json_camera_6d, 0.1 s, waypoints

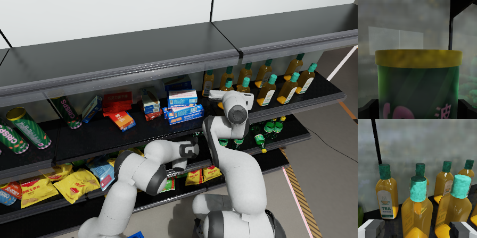R 249 -130 957, 13 -41 90, 99 10 -10, 65. L 33 100 1328, 12 -69 71, 99 9 -9, 66. Camera 1248, -1 -66 -75
{"right": {"position": [0.249, -0.130, 0.957], "rotation": [0.052, -0.906, -0.420, 0.990, 0.101, -0.095], "gripper": 0.065}, "left": {"position": [0.033, 0.100, 1.328], "rotation": [0.001, -0.717, -0.697, 0.993, 0.085, -0.087], "gripper": 0.066}}

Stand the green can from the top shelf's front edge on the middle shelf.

{"right": {"position": [0.249, -0.130, 0.957], "rotation": [0.049, -0.911, -0.409, 0.991, 0.095, -0.093], "gripper": 0.067}, "left": {"position": [0.033, 0.101, 1.328], "rotation": [0.002, -0.721, -0.693, 0.993, 0.085, -0.086], "gripper": 0.078}}
